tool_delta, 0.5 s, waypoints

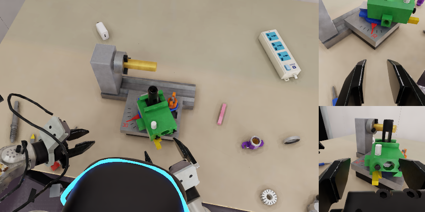R 5 578 189, -45 1 89, 89 0 45, 70. L -175 603 225, 73 49 48, 56 -2 -83, 29. Camera 710, 0 89 46, 100 0 0

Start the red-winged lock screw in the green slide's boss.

R500500500500500500501 L377490393517503490499
